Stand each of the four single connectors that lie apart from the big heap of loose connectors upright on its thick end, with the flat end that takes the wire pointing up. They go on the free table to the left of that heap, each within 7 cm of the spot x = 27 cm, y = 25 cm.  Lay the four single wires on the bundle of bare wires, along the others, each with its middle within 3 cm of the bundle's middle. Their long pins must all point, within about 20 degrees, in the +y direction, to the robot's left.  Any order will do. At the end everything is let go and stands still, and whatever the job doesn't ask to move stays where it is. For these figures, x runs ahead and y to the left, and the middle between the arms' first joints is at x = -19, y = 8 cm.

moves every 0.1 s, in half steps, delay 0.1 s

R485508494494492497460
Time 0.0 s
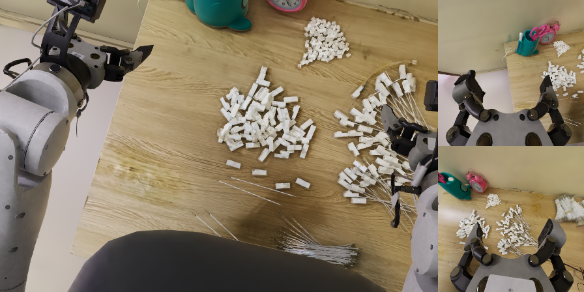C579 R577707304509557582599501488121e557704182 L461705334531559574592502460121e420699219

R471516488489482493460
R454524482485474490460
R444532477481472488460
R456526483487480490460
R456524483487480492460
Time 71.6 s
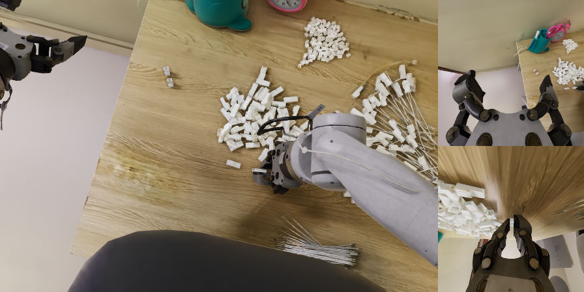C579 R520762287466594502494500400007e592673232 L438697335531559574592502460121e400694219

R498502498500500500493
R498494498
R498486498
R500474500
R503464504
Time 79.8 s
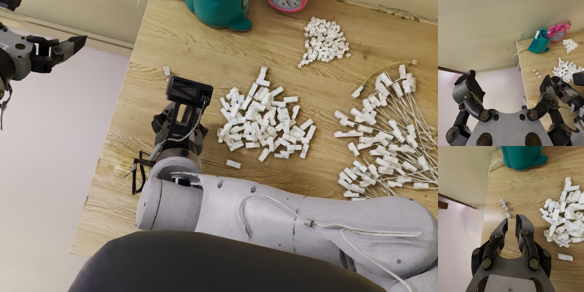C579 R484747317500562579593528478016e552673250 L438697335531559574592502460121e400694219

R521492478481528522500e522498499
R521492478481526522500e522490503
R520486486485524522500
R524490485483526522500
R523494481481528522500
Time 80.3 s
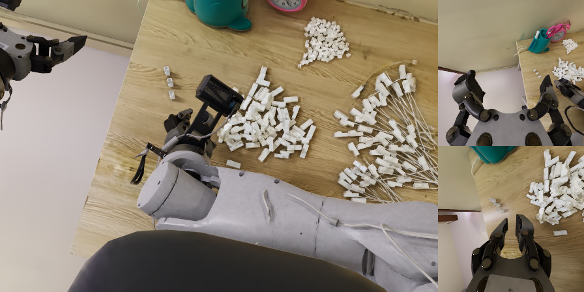C579 R490746310504575566578539451016e559674249 L438697335531559574592502460121e400694219

R521496480483528522500e525494497
R521498480483528522500e528490501
R526494485483526520500
R524494485483528522500
R524498481483528522500
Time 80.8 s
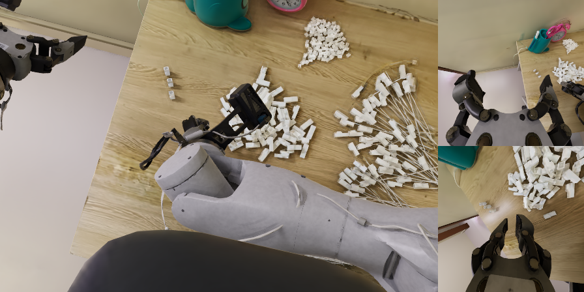C579 R496746304502587549552541425016e567675246 L438697335531559574592502460121e400694219

R523502479483526522500
R524504481481528522500e532502486
R524504481481528522500e530500486
R524502485483528520500
R522506483483528520500
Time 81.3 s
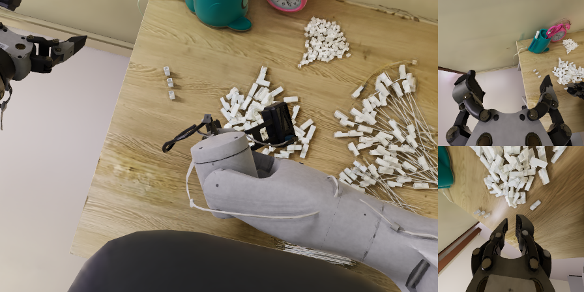C579 R501748298494594533524534409016e574677241 L438697335531559574592502460121e400694219

R523508481481526522500
R523510481481526522500
R524512483481528520500
R520516482481528522500
R518518486483526520500
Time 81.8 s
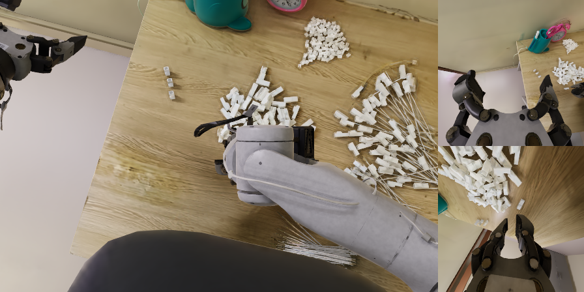C579 R505750293483596521499521402016e580679236 L438697335531559574592502460121e400694219

R517514494489518511500
R511512495491514509500
R506510499493514511500
R508514497491514509500
R508512497491514509500
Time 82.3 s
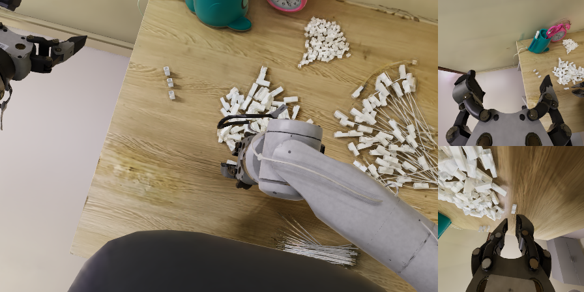C579 R508754291473595513481508402016e583681231 L438697335531559574592502460121e400694219

R504512498491516511500
R504514500489518511500
R504510500493512507500
R502504502
hold
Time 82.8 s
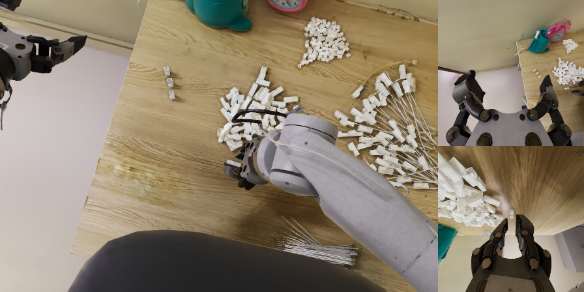C579 R508757290467594510471500404016e583683229 L438697335531559574592502460121e400694219

hold
R502498502
R502498502
R500498502
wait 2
R500508502
R498520502
R498524500
R497524496
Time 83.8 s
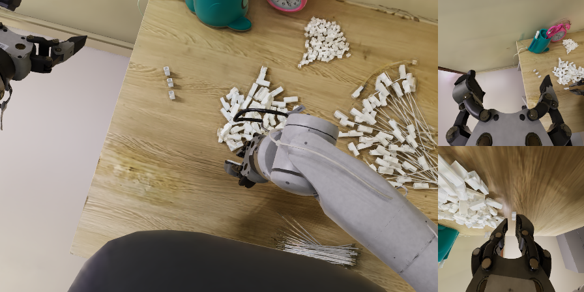C579 R508759291467594511470501405016e583683229 L438697335531559574592502460121e400694219

R498518496
R498514496
R498508496498498500484
R497504496498498500484
R497502496498498500493
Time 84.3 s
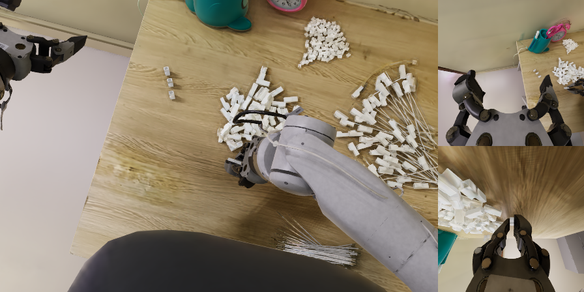C579 R508762291467594510470500405007e582684229 L438697335531559574592502460121e400694219

R498502496500500500493
R500502498500500500493
R500494498
R500486498
R500472502
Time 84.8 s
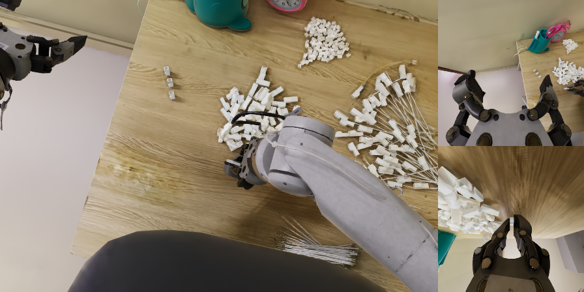C579 R508761290467594510471500404007e582684229 L438697335531559574592502460121e400694219

R502464504
R501474506
R503490506
R503496504
R502498504
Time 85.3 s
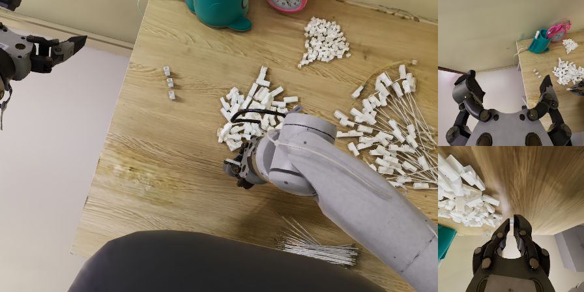C579 R508757290467594510471500404007e583683229 L438697335531559574592502460121e400694219

R502498504
R502498504
R502498502
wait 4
R494498499505492495493
R490498497512484487493
R477496493516476482493
R469494490517472480493
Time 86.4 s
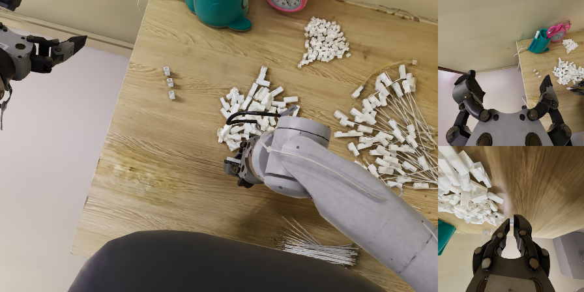C579 R508756291473595513477507403007e582682230 L438697335531559574592502460121e400694219

R465492492517472480493
R466494494519472480493
R466494496519470478493
R466494498519470478493
R465494504519470478493
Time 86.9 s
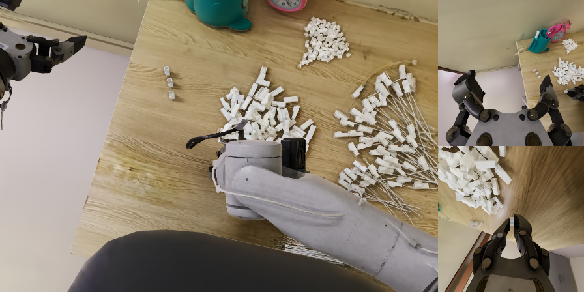C579 R501755291487596525503526403007e577681235 L438697335531559574592502460121e400694219

R467494504519470478493
R469494506519472478493
R471496509519472478493
R471498511519472478493
R472498513517472478493
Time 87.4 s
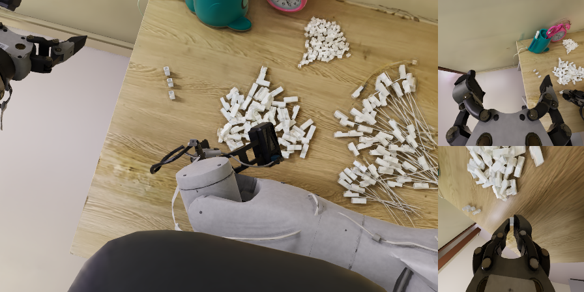C579 R494753293497592540533538414007e569680241 L438697335531559574592502460121e400694219

R474496515517472476493
R476496517519472476493
R476498517519470478493
R478498517519472478493
R479498520521472476493
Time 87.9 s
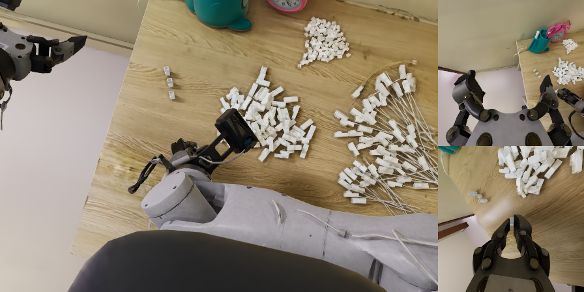C579 R489752298503584555560542432007e560677246 L438697335531559574592502460121e400694219

R477500519519472476493
R479500520519472476493
R481500522519472476493
R483502522519472476493
R483500522519472476493
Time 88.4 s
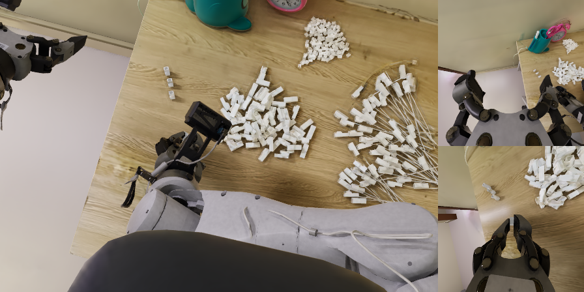C579 R484752304504570571583537459007e552674249 L438697335531559574592502460121e400694219

R485502522519472476493
R485502524519472478493
R489504527521472476493
R491504527521472476493
R491508525519472476493
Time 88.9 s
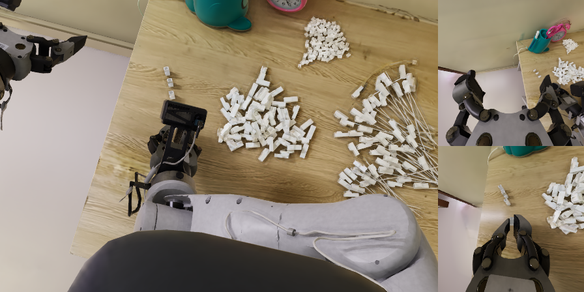C579 R481753310498558581595525484007e547671251 L438697335531559574592502460121e400694219

R491508527519474476493
R493508525519474478493
R496508520519478480493
R500506516514484484493
R497508512512484487493
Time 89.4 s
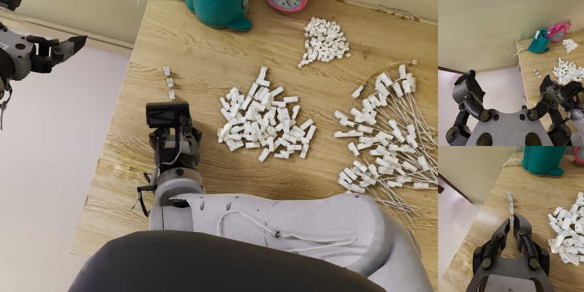C579 R480754316490546588599508508007e541670252 L438697335531559574592502460121e400694219

R497508510512482485493
R502512504507488491493e503516490
R498514500e505522489
R506516497
R504510498
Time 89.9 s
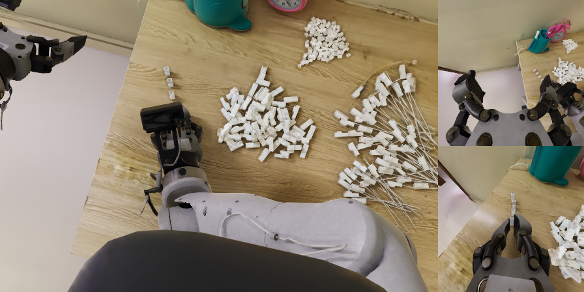C579 R479757318484541590598500518007e540671251 L438697335531559574592502460121e400694219

R500504500500502498514
R500502498500502500510
R496500498500500500507
R498500498
Re509508495
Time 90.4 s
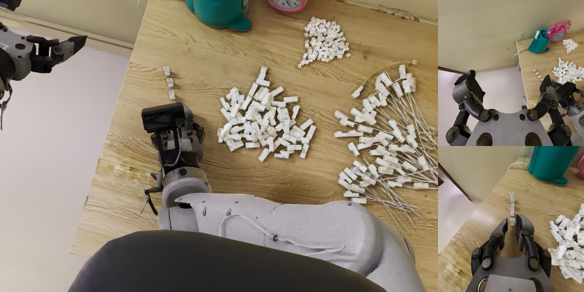C579 R479757318485541590599500517016e540672250 L438697335531559574592502460121e400694219

Re509508495
R504504498
hold
hold
hold
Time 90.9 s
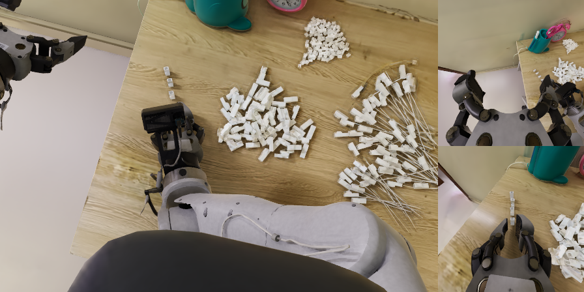C579 R479757318485541590599500517016e541673250 L438697335531559574592502460121e400694219

hold
hold
hold
R500484496
R503468490
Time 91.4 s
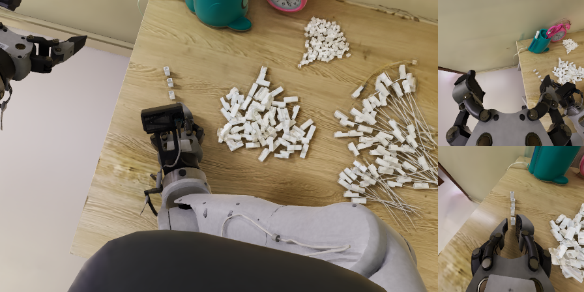C579 R479756317485541590599499517016e543672251 L438697335531559574592502460121e400694219

R505434478
R512412467
R514408451500498502540
R519416440500500502540
R513452461500500502540
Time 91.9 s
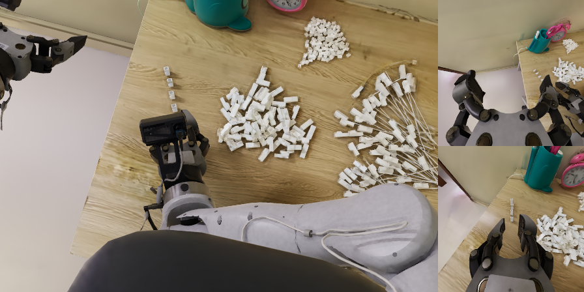C579 R482738307485541590599499517047e553666254 L438697335531559574592502460121e400694219

R505484489498500502524
R504498502500500500513
hold
hold
hold
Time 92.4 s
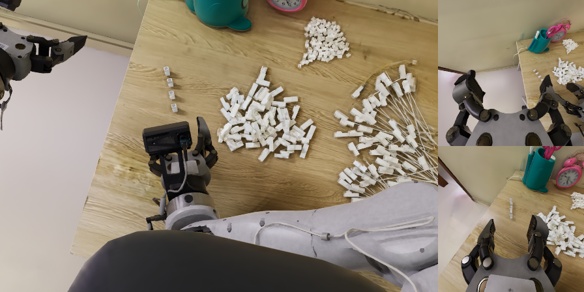C579 R483736305485541590599500517071e557665254 L438697335531559574592502460121e400694219

hold
hold
hold
hold
hold
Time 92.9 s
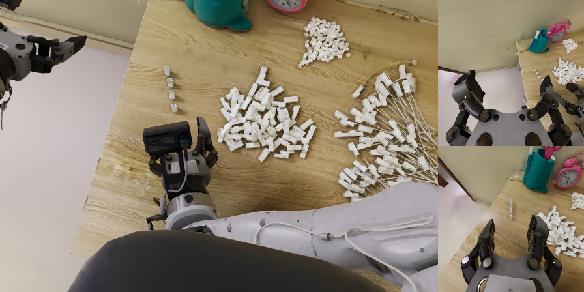C579 R483736305484541590599500517071e557665254 L438697335531559574592502460121e400694219

hold
hold
hold
hold
hold
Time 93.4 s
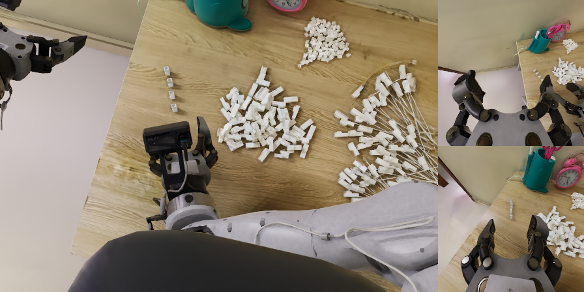C579 R483736305484541590599500517071e557665254 L438697335531559574592502460121e400694219

done
